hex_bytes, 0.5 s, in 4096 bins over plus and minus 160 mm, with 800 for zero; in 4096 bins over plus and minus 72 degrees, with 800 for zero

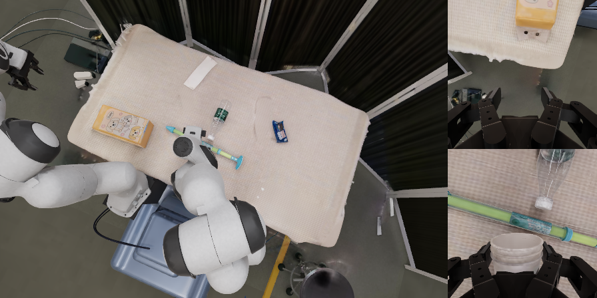R -125 1123 239, 4 98 19, 99 -1 -16, 66. L -745 902 471, 0 100 0, -21 0 -98, 60. Camera 1204, 0 98 21, 100 0 0

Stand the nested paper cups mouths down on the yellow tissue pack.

92A6B375A7D27DB89B3938008008008008008004B4
